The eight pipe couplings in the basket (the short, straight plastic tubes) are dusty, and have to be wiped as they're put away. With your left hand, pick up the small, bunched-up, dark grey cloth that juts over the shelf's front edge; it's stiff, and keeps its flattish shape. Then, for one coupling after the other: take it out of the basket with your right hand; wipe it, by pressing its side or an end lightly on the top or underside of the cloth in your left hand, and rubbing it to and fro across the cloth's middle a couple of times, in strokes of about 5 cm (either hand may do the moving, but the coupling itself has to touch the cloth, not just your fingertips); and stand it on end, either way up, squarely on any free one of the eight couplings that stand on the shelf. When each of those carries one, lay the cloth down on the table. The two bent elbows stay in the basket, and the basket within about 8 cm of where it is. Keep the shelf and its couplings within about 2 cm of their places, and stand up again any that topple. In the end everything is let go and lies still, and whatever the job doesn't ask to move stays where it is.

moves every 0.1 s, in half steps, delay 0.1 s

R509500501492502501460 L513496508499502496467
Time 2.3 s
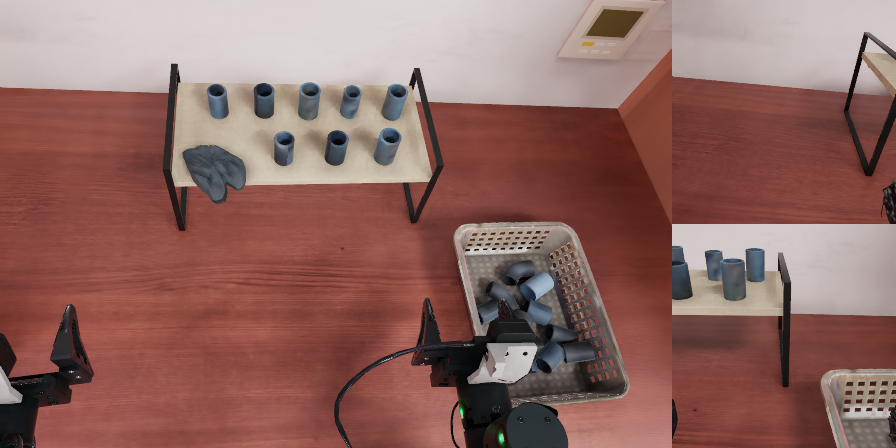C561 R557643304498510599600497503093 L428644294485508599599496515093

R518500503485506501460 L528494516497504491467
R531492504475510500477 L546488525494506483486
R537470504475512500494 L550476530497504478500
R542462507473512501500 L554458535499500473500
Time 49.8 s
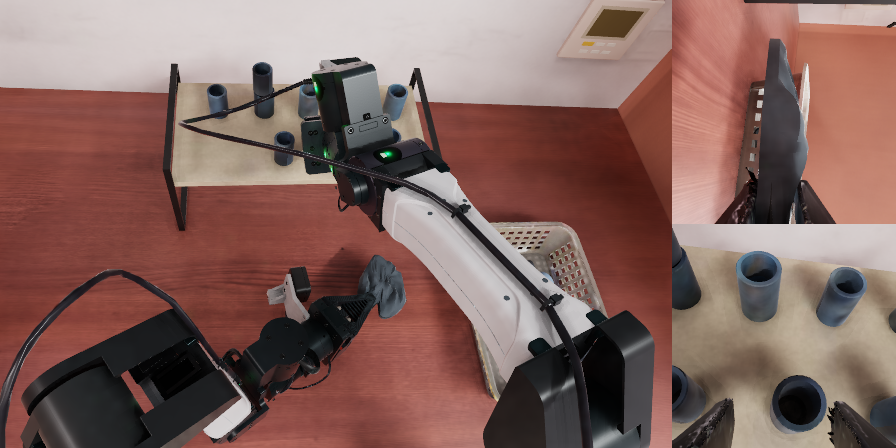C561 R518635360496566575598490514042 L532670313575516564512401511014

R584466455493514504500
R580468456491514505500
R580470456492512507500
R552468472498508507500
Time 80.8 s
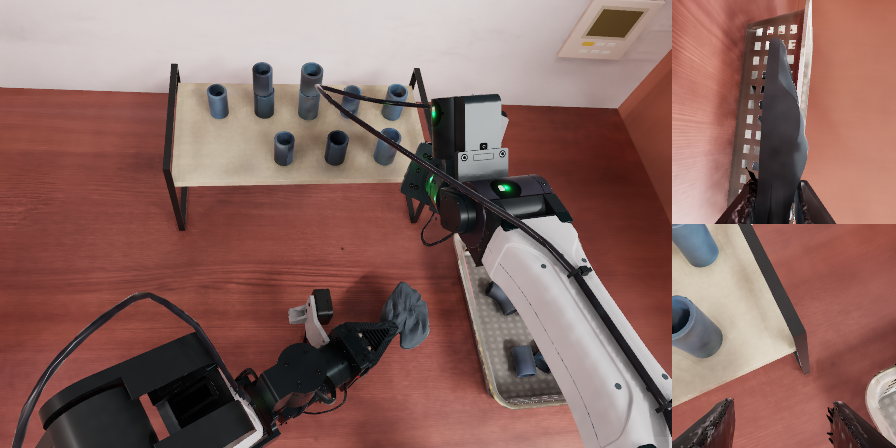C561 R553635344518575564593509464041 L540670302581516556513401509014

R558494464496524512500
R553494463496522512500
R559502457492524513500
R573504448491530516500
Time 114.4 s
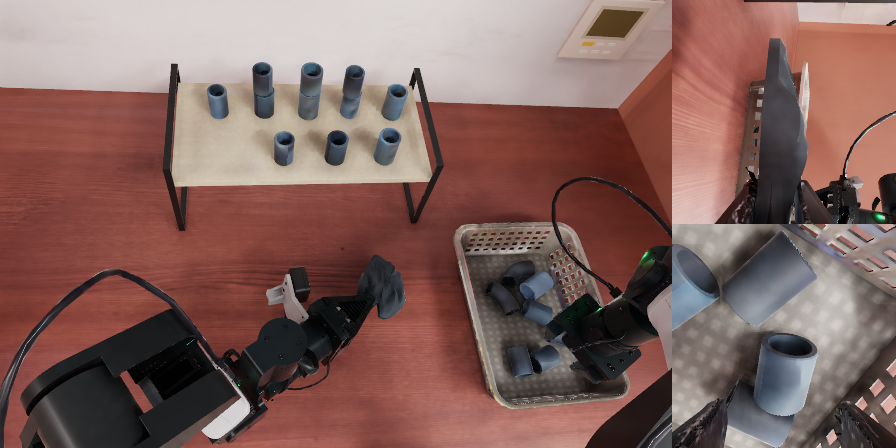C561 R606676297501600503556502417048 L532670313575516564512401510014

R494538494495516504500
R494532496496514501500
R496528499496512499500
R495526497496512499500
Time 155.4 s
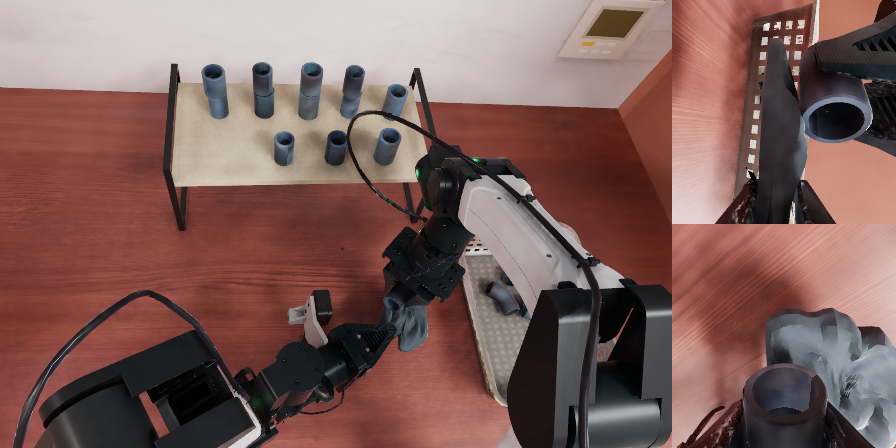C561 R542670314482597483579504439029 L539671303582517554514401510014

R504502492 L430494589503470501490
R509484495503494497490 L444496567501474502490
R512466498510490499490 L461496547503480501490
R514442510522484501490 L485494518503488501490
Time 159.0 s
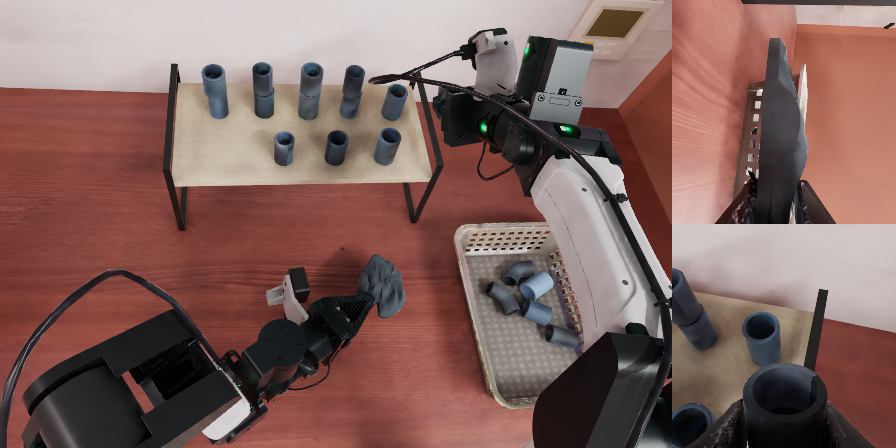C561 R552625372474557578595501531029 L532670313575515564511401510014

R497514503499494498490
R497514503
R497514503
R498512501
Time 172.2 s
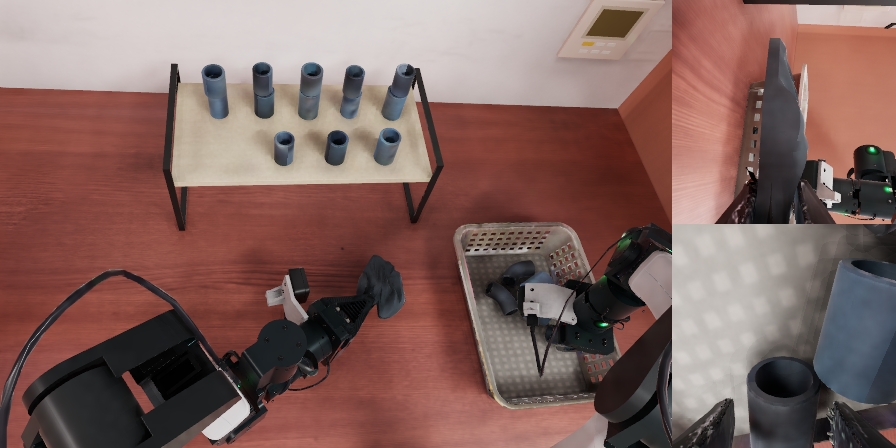C561 R613686307509600498522500597042 L532670313575516564512401511014

R496512501
R497508503
R497508503
R497508503
R497508503
R497506503
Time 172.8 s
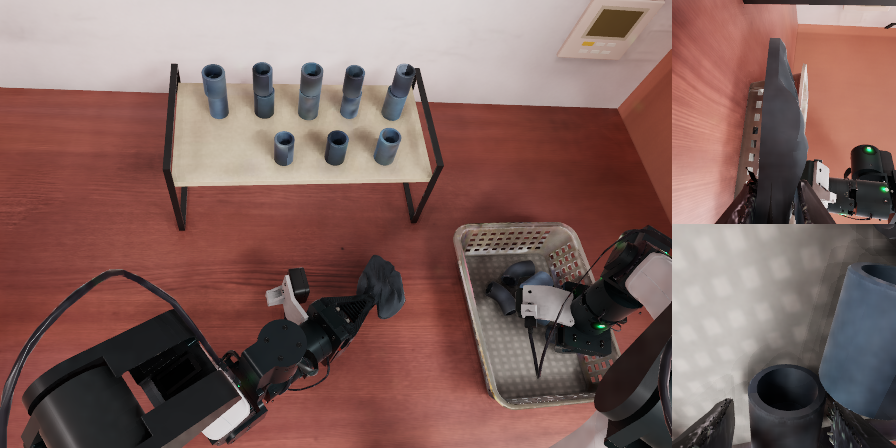C561 R613687307509600497522501597042 L532670313575516564512401511014

hold
hold
hold
hold
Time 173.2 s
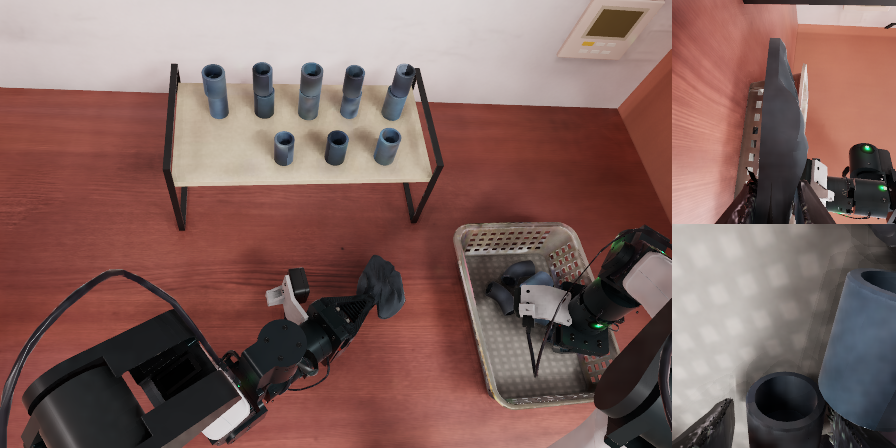C561 R612688307509600497523501597042 L532670313575516564512401511014

R501500502500500500460
R501500502500500500460
R501498502500500500472
R501498502500500500472
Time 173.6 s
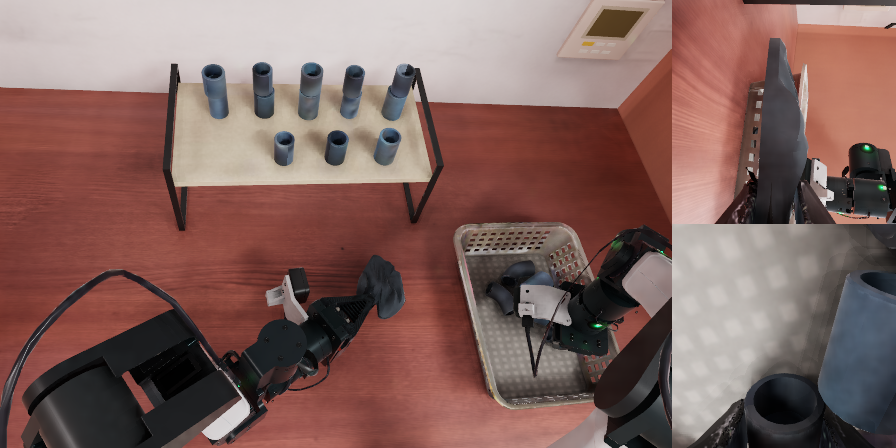C561 R612688307509600497523501597029 L532670313575516564512401511014

R501498502500500500472
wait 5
R503498503
hold
hold
hold
hold
R505466509503500497490
R508432516509502495490
R499398515509508495490
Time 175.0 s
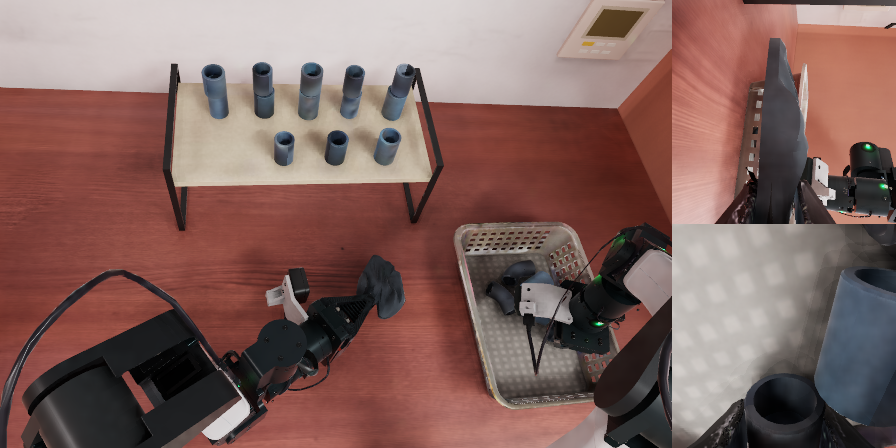C561 R613686307509600496523502597029 L532670313575516564512401511014

R488372515511514496490
R476370516516526497490
R468384517518536496490
R450430508511546503490
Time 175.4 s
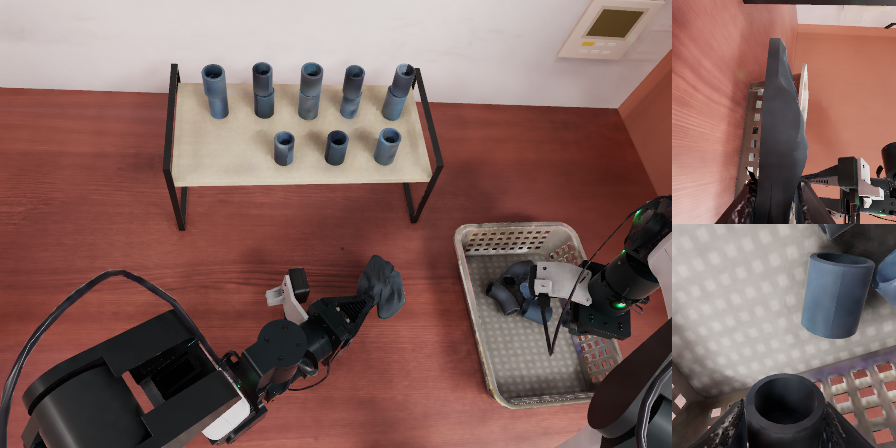C561 R610670308509600496530501595029 L532670313575516564512401511014

R437466502507552508490
R435486501505558509490
R435488503507560508490
R434488499507562508490
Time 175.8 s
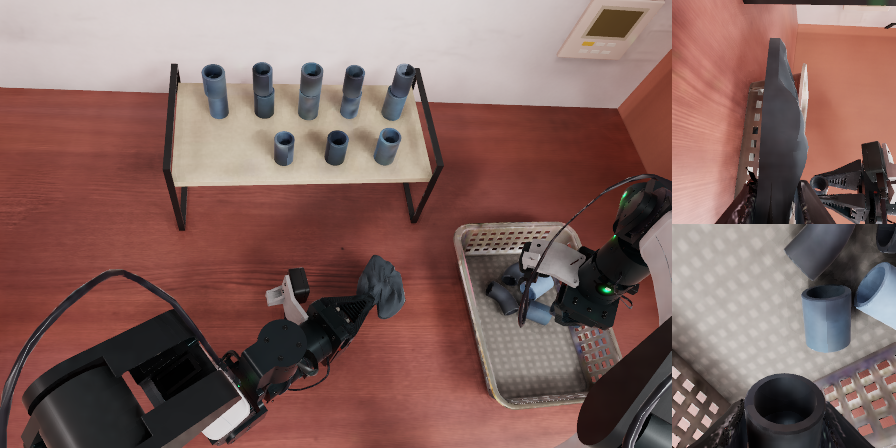C561 R601666310506600495554501584029 L532670313575516564512401511014

R431490496505562509490
R430490494503564509490
R429490494501564510490
R430488494501564510490
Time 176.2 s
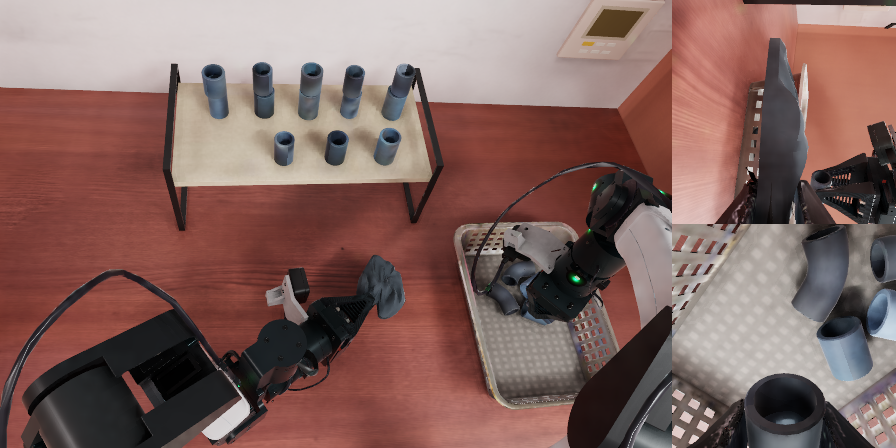C561 R592665312502600494575503566029 L532670313575516564512401511014

R430486494501564510490
R430486494501564508490
R430486494499564509490
R432488491497564509490
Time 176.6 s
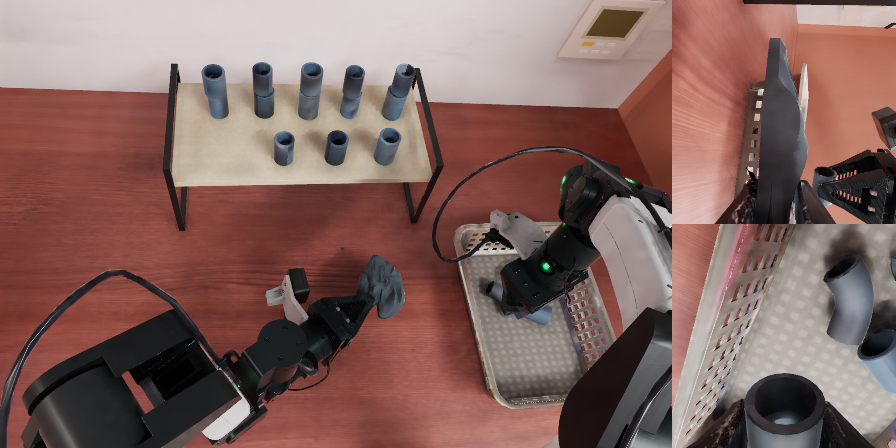C561 R582665313498600493590505543029 L532670313575516564512401511014

R434488492496564508490
R432488493496564506490
R433488495494564506490
R435488494494566506490
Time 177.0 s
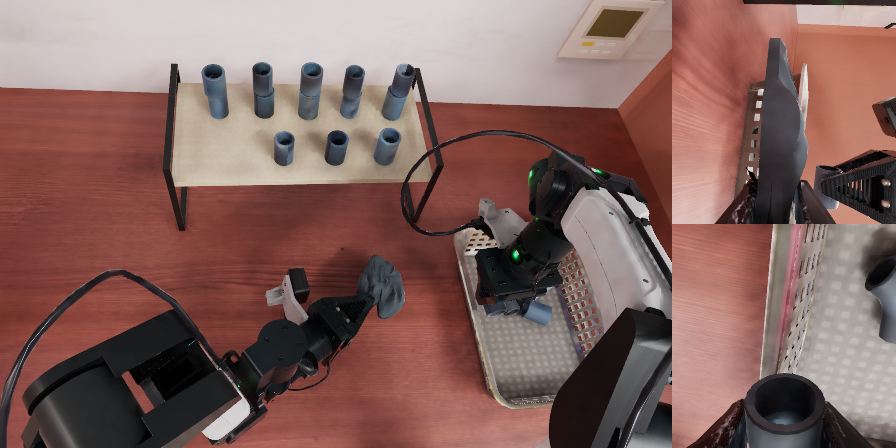C561 R572664313494599490598508516029 L532670313575516564512401511014

R436488498494566506490
R437488500493564504490
R437488502493564504490
R439488506491564503490
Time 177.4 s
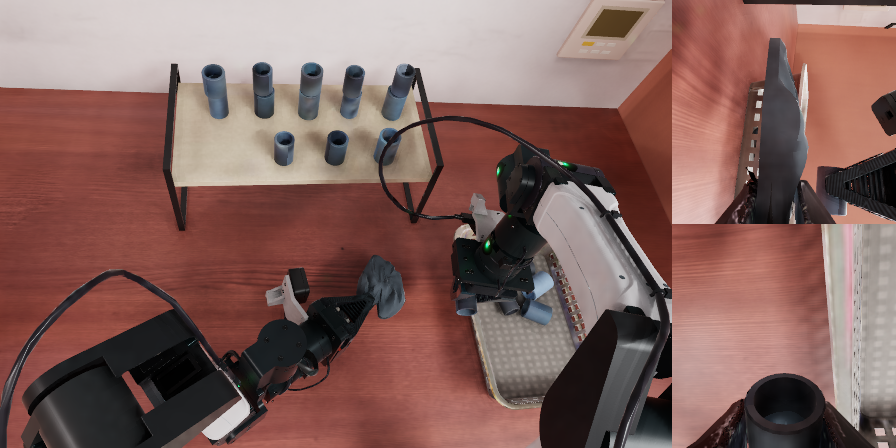C561 R563664313490599488599508487029 L532670313575516564512401511014

R439488506488564502490
R439492506488564502490
R438494504486564503490
R442502503488558502490
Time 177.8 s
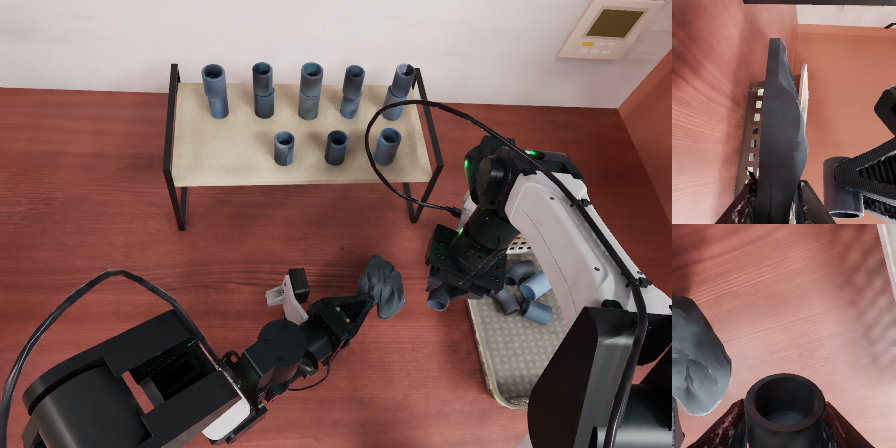C561 R555663314488598486593506463029 L532670313575516564512401511014

R448508503490548501490
R460508501492536503490
R473512501494526502490
R479516501497518503490
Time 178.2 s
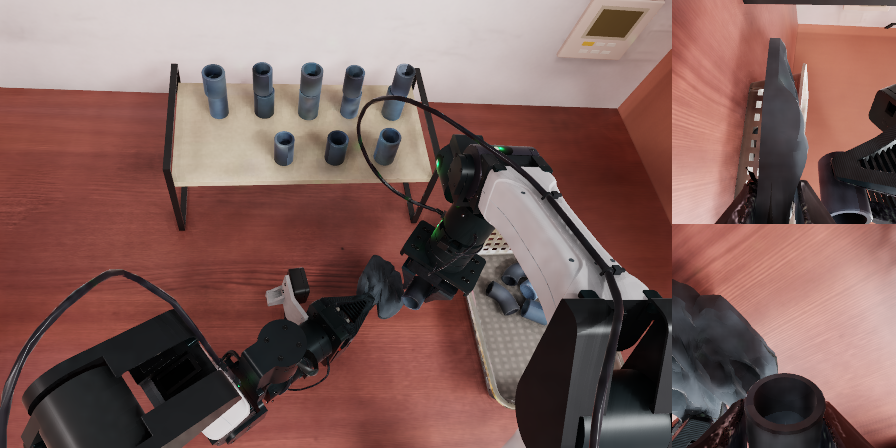C561 R547665314485597483582502443029 L532670313575516564512401511014

R482518497499510503490
R482518491497506503490
R484522484494506502490
R486524484494504502490
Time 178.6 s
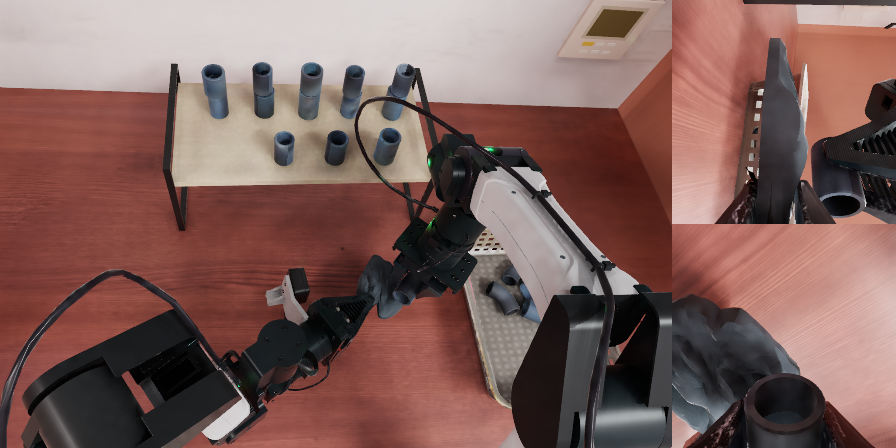C561 R545666316485598485580503440029 L532670313575516564512401511014

R486524484494504502490
R488520483494504502490
R492514484494504502490
R494512483494502502490
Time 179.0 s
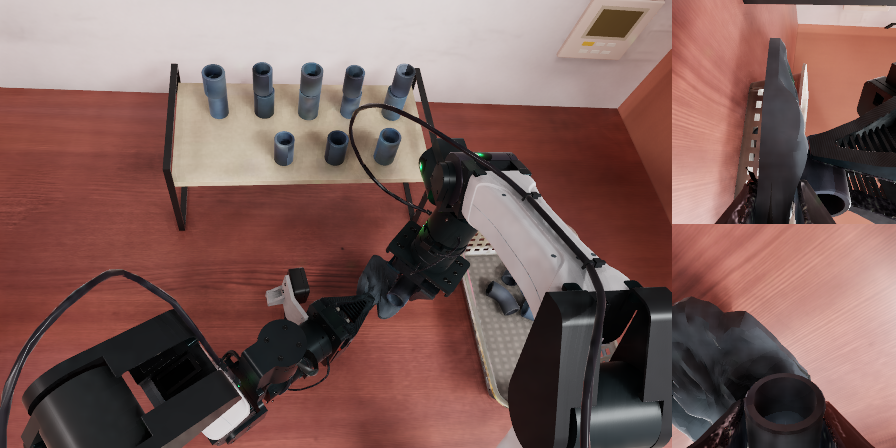C561 R544668316485598485580503439029 L532670313575516564512401511014

R497510484495502504490
R497510484495502504490
R497510484495502504490
R497508486494502502490
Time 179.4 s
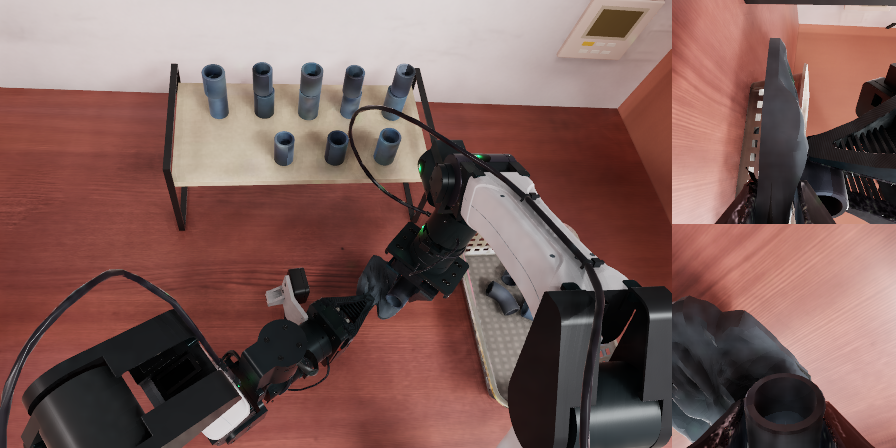C561 R543669315484598485579503439029 L532671313575516564512401511014

R497504491 L501496502
R497502492 L503496501
R497502492 L503496501
R497502492 L501494502
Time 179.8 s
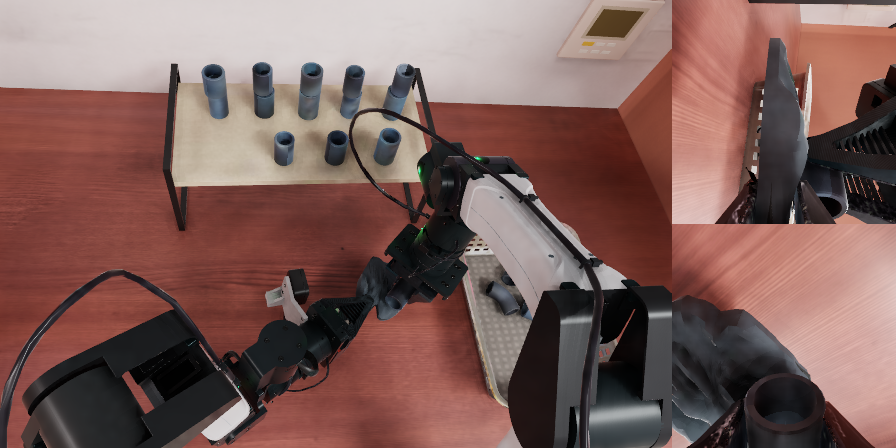C561 R543670315484597484579503439029 L531671312575517564512401511014

R498500494 L501494504
R499500496 L501494504
R499500496 L501494504
L501494504
L520494479502508499490
L540494455502514499490
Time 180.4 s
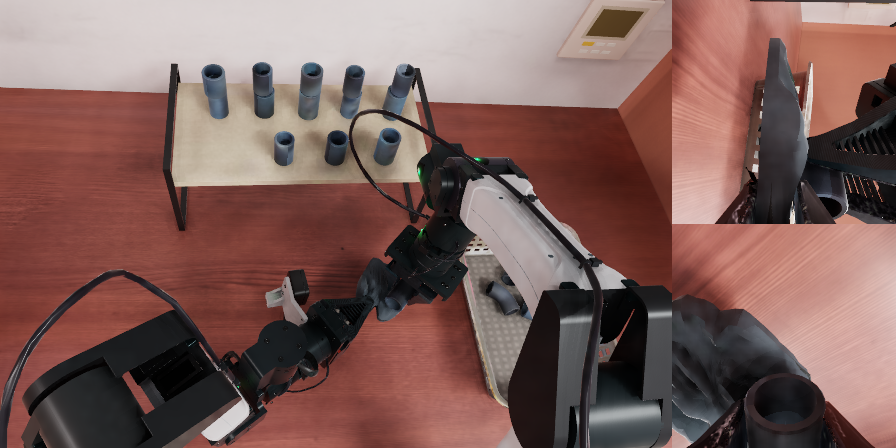C561 R543670315484597484579502438029 L532671312575517564513401511014

L537494458502514499490
R498498507 L548492442501518497490
R496498514507500502490 L558492426501524497490
R497498516507500502490 L559492423501526497490
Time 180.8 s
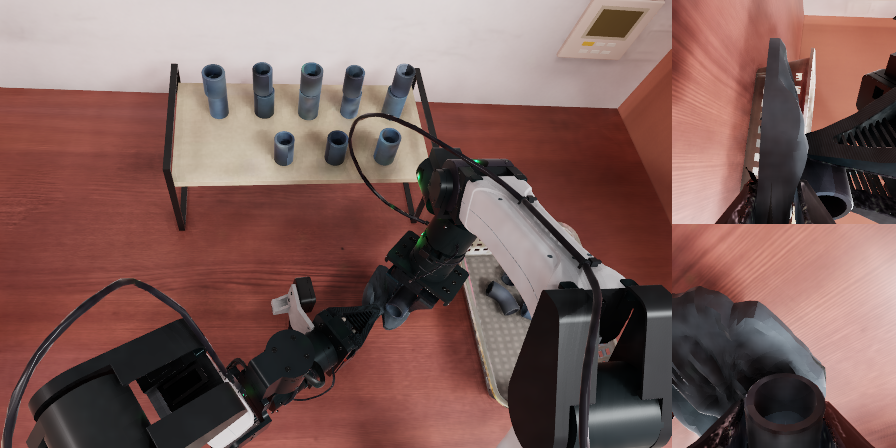C561 R544670312485597480579499438029 L534672308576518563514402511014

R496496518508500504490 L550490435501524496490
R497496522509500503490 L537488454501522496490
R497496522509500501490 L511488490501512496490
R499496522509500501490 L493488517501504496490
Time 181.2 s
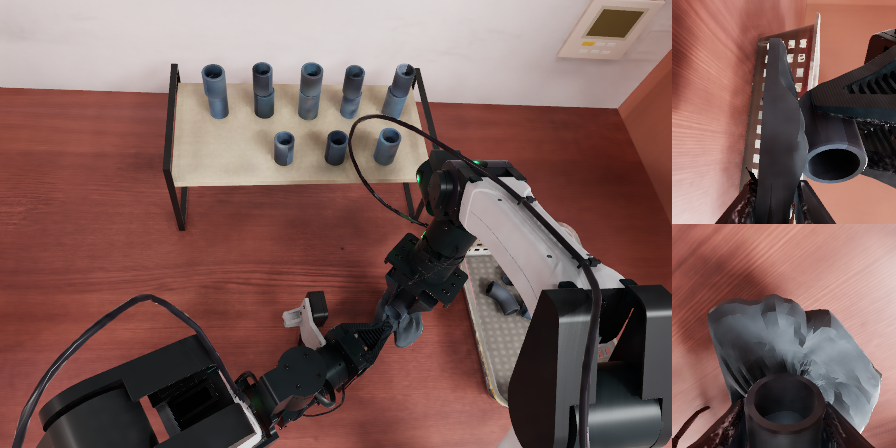C561 R543670311483596479579500438029 L538672303578518559515402511014

R501496516508498499490 L477488539501498496490
R504496511506498498490 L467490553501492497490
R509496503 L454490566501486497490
R511496501500498494490 L443490576503480497490
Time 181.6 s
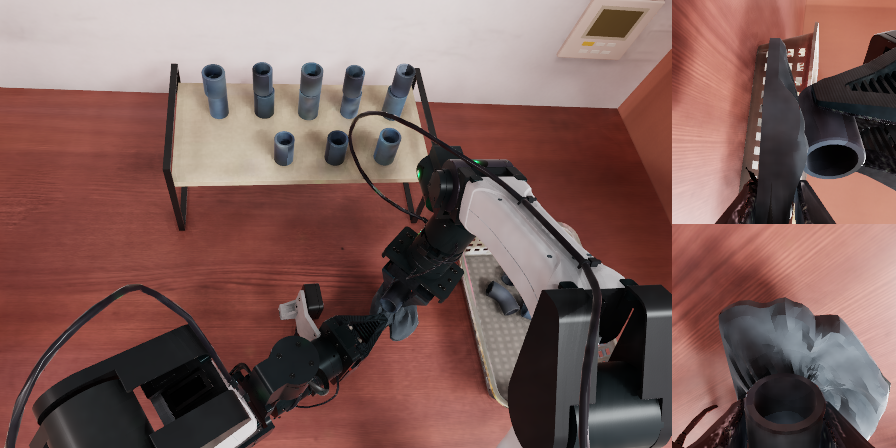C561 R541670314480597483578506438029 L536672306579518559514402511014

R511498496500498494490 L453490562503482497490
R511500494497498492490 L470492542502486499490
R512502492497498492490 L499492504502496499490
R509502495 L521494480502504499490
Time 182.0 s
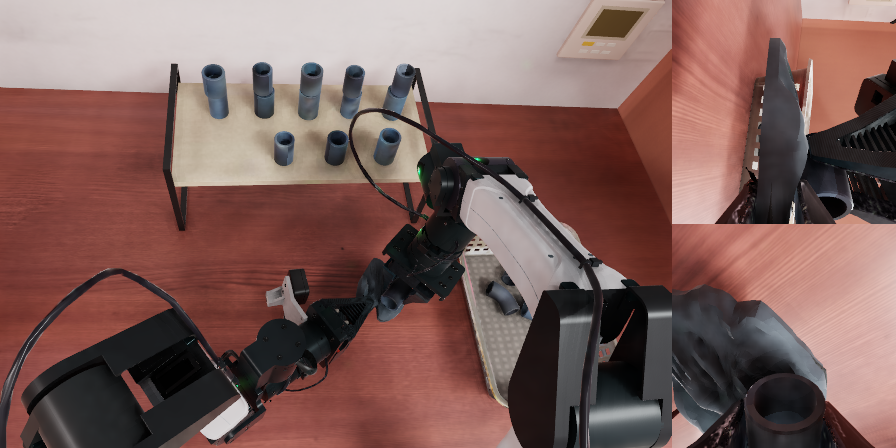C561 R542670314481597483578504438029 L532671312576517563513401512014

R506502498 L535494461502510499490
L547494444502514499490
R497502503 L555494431502520499490
R491500503 L561494418502524499490
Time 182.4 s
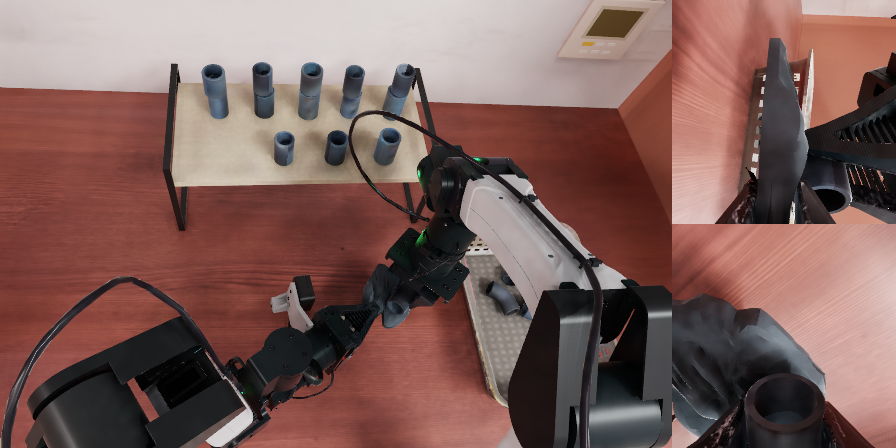C561 R544670313486597482579500439029 L535671308577517562513401511014

R489500504502502506490 L551494432501524497490
R489500504501502508490 L539492451501520497490
R487500504501502508490 L509492495501508497490
R487500504501502508490 L489494523499500498490
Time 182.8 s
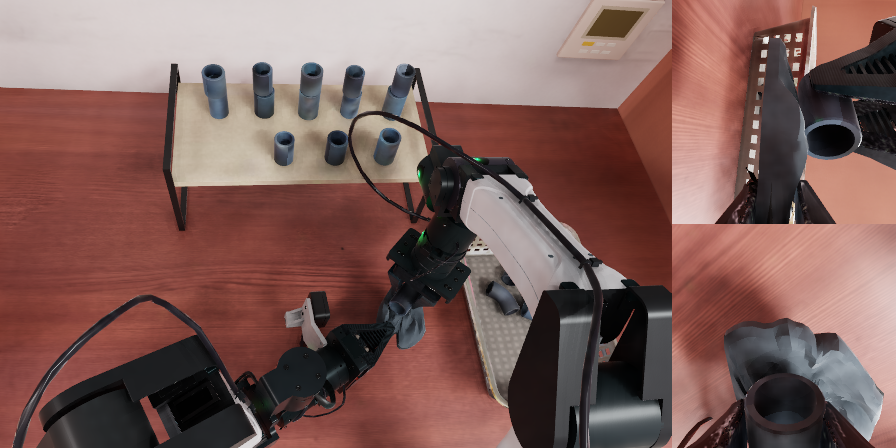C561 R545670313487597482580499439029 L539671302579517558514401510014

R487500504501502508490 L472494543499494498490
R488500502500502506490 L460494558499490498490
R494500496 L449494570502484499490
R499500492 L439494582502478499490
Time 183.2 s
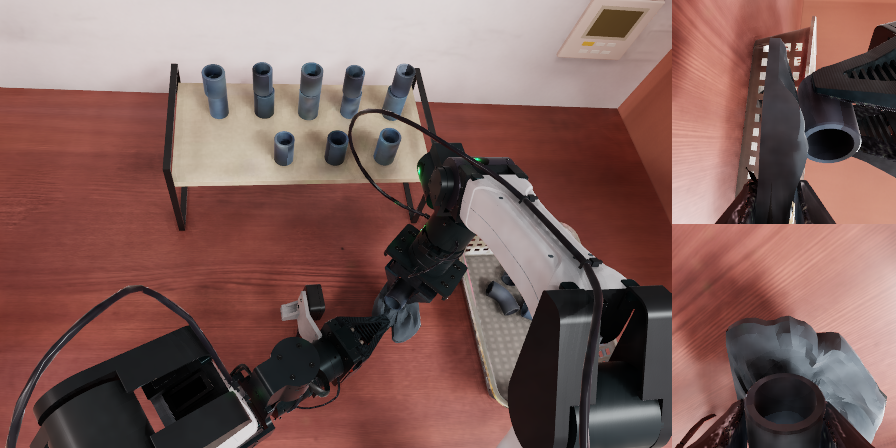C561 R542670315482597485579505439029 L536671306580517558513401511014

R504500492 L449492568502478499490
R508502493 L462492551502482499490
R510502492498500494490 L495492510502492499490
R509502497 L518492484502500499490
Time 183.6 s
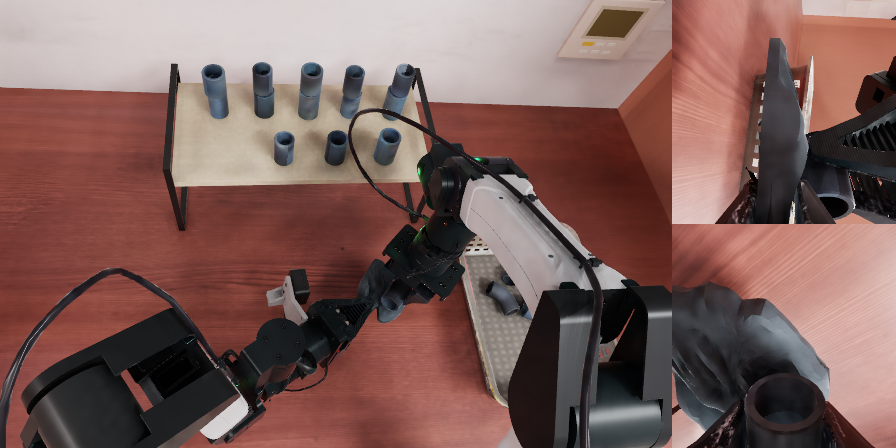C561 R542669314481597483579505439029 L532671312577517562512401512014

R508502497 L534494461502508499490
R506502498 L545494445502514499490
R501502504 L555494431502520499490
R498500507 L563494416502526499490
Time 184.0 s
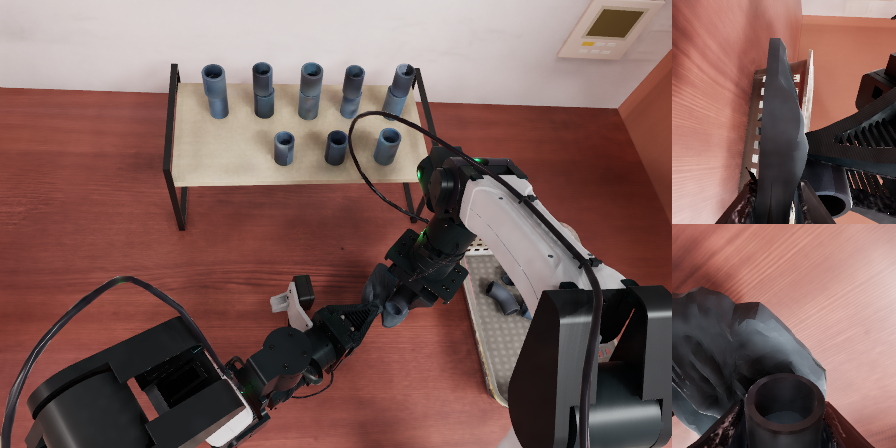C561 R544670313485597481579501439029 L534671309576517563513401511014

R496480512509498503490 L554492427501526497490
R496460514515494506490 L541490446501522497490
R497438522527486506490 L517490482501512497490
R499418530537480504490 L500494506499504498490
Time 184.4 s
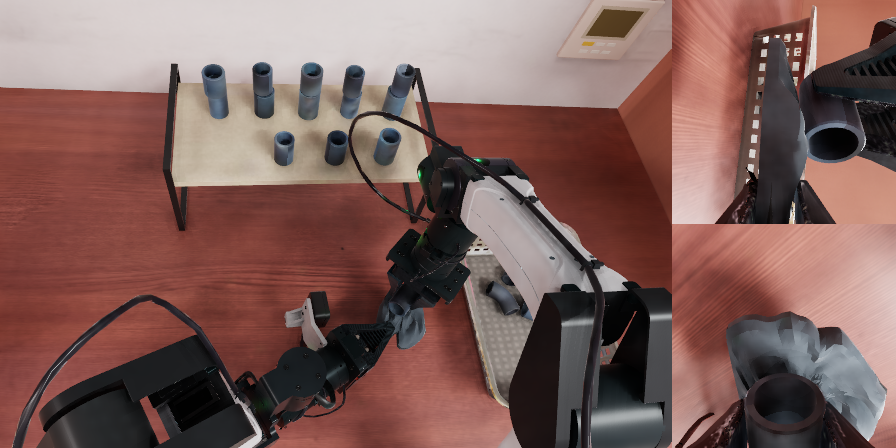C561 R544669313486597483580501440029 L539671302580517558513401510014

R499412540545474502490 L496498512
R499416549549470501490 L498498507
R499426555550468498490 L498498507
R499428553549466496490 L498500507
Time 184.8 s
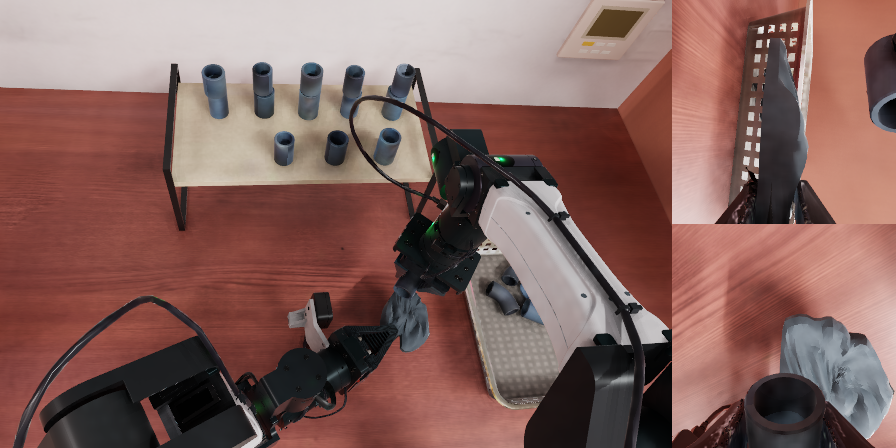C561 R544659318485599500585513450029 L540670301581516556513401509014

R497428549549466494490 L498500507
R497430547548466492490 L497500505
R497432543547466491490
R498436539545466489490
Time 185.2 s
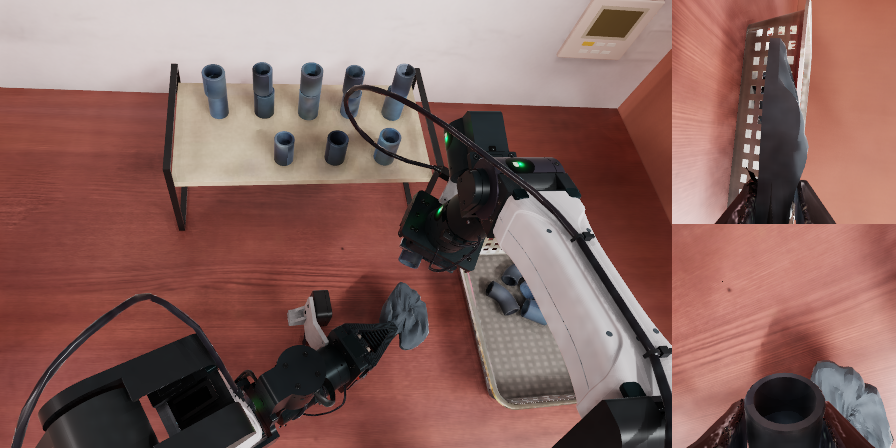C561 R544650328485595527592523469029 L540670302581516556513401510014

R499440534544468485490
R498442532543468484490
R498444532542470482490
R498442532542470482490
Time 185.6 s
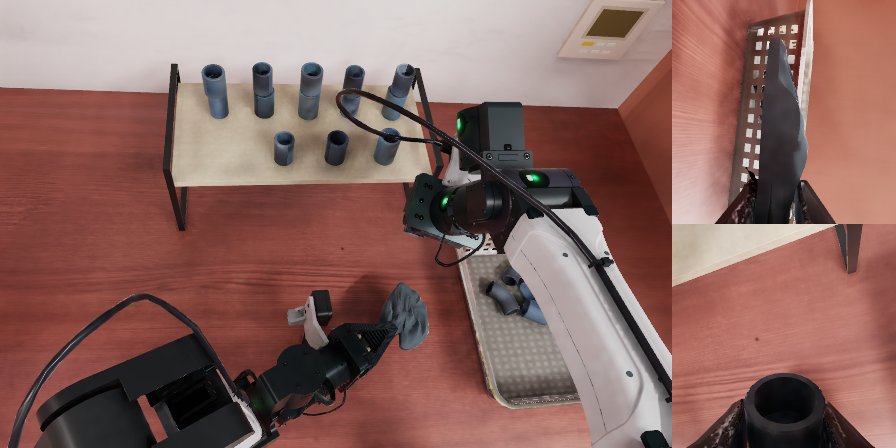C561 R544642336486587547597522488029 L540670302581516556513401510014

R496444533542472482490
R494446534542474480490
R492452532540476480490
R490458527534478480490
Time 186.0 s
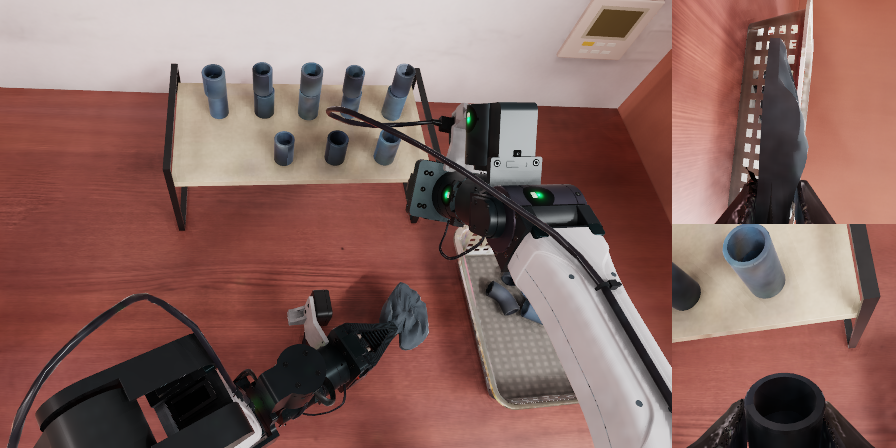C561 R544635342486576563599517502029 L540670302581516556513401510014

R490464520528482482490
R493472511519488487490
R494474508517490488490
R494472508518490490490
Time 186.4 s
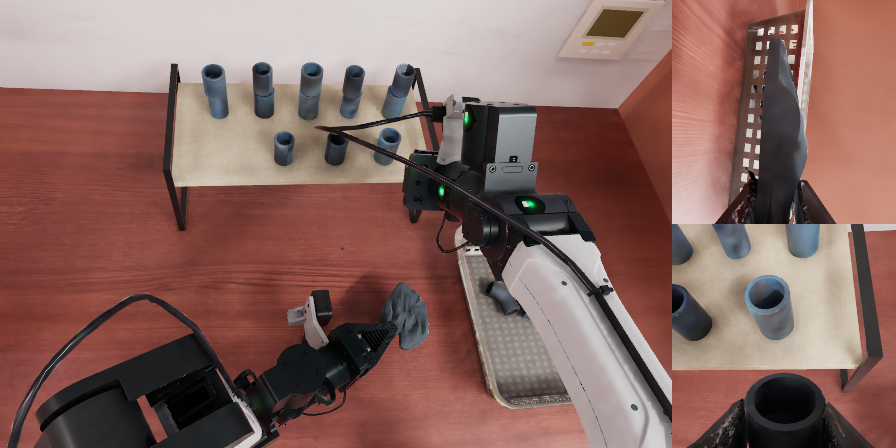C561 R543633347486568572599509510029 L540670302581516556513401510014

R492470509520490491490
R492470509518492492490
R492470507516492491490
R492470509516492491490
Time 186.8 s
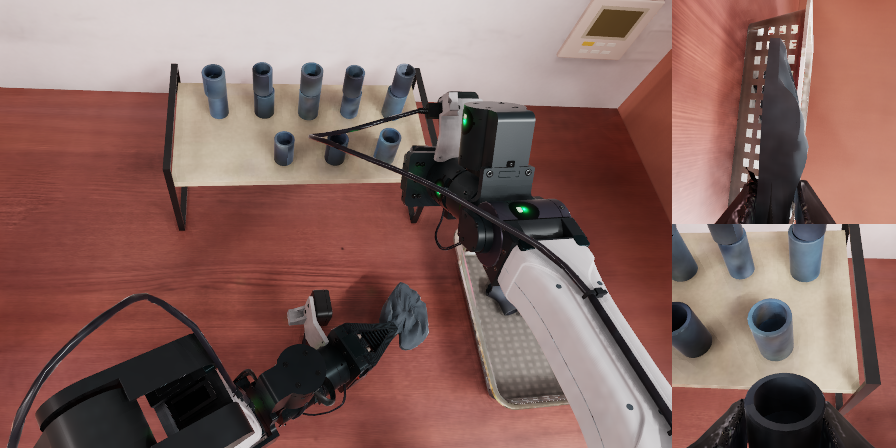C561 R542630350486562577599505514029 L540670302581516556513401510014

R496474506515492493490
R496480501511494494490
R497484497507496496490
R497482497505496496490
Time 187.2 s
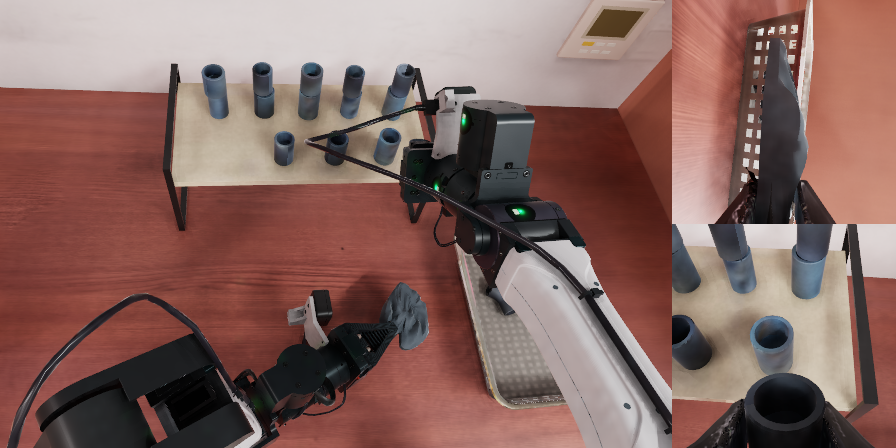C561 R541630351486560579599502516029 L540670302581516556513401510014

R497480497506496498490
R497480497506496498490
R497480497506496498490
R497484497
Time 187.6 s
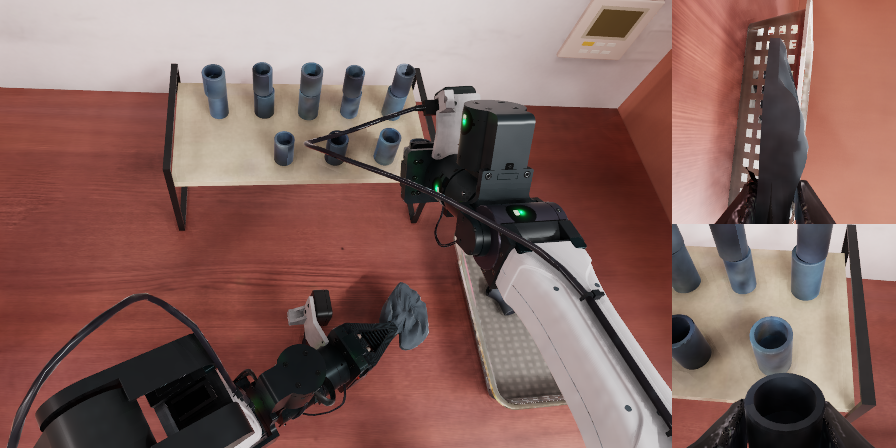C561 R542628351486559580599500517029 L540670302581516556513401510014

R496492499
R496496499
hold
hold
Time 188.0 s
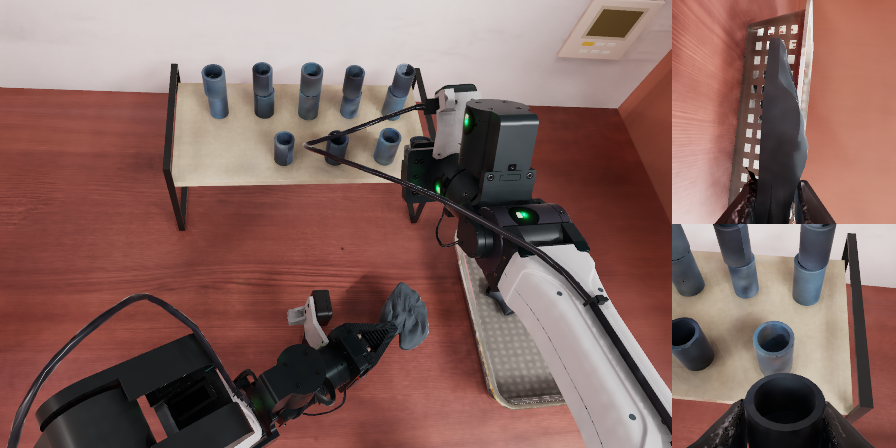C561 R541628351486558580598500518029 L540670302581516556513401510014

hold
R496496514511502503490
R492496526520502504490
R488506534527502506490
R488518540532502506490
R487528544532504506490
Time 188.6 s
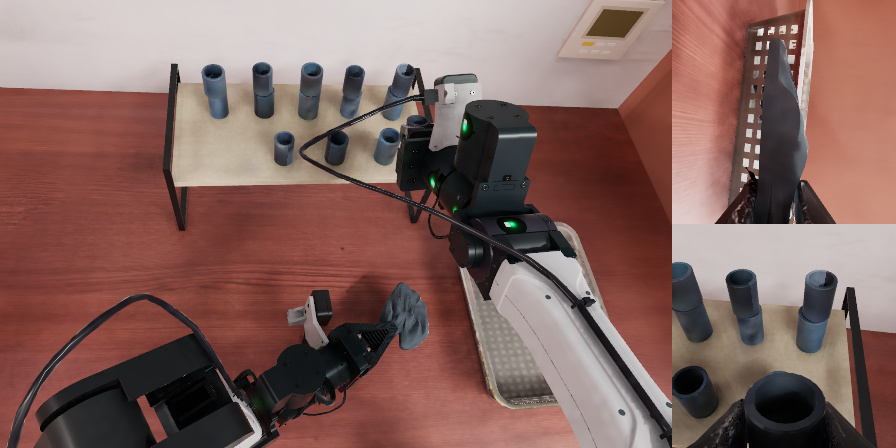C561 R538620357483536592598499519029 L540670302581516556513401510014

R489544548527506506490
R487556551525506506490
R490554552523506507490
R497556535510506505490
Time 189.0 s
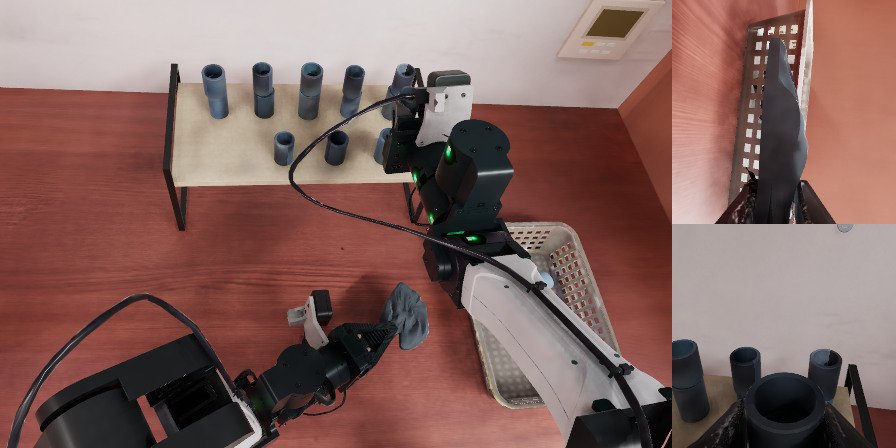C561 R535618366482508598598498518029 L540670302581516556513401510014

R502568518496504501490
R505568509492504501490
R504568507490504501490
R504568507487504500490
